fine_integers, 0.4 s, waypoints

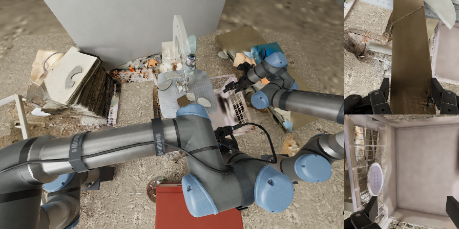R 461 -308 383, 5 34 -94, 16 -93 -33, 87. L 104 -63 586, 46 17 -87, 35 -94 0, 56. Camera 1 74 1143, 38 -2 -92, -3 -100 1
46069,-30823,38325,-27906,-2158,-1029,8714,10412,-6254,58611,-29091,-5312,-7641,5635

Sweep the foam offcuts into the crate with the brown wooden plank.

46084,-30821,38342,-27911,-2168,-1027,8706,11259,-8828,58509,-28863,-5803,-7599,1634
